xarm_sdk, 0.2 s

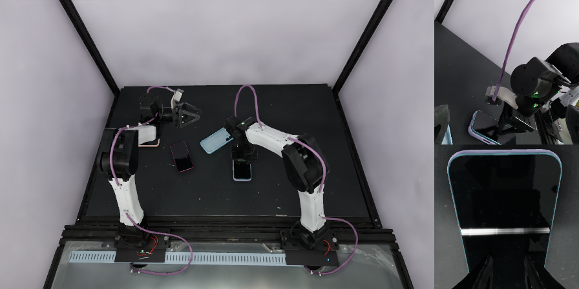R 302 -77 38, 0 1 -100, -1 -100 -1, 29. L 420 103 213, 1 -100 0, -78 0 62, 93. Camera -156 -1 940, 52 3 -86, 1 -100 -3
right.set_servo_cartesian([302.2, -77.1, 38.3, -179.6, 0.2, -0.3])
right.set_gripper_position(263)
left.set_servo_cartesian([420.2, 102.7, 212.8, 89.5, -51.6, 0.7])
left.set_gripper_position(843)

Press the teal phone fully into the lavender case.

right.set_servo_cartesian([301.7, -79.7, 10.0, -180.7, 1.9, -0.3])
right.set_gripper_position(259)
left.set_servo_cartesian([420.1, 102.7, 212.7, 89.6, -51.6, 0.7])
left.set_gripper_position(850)
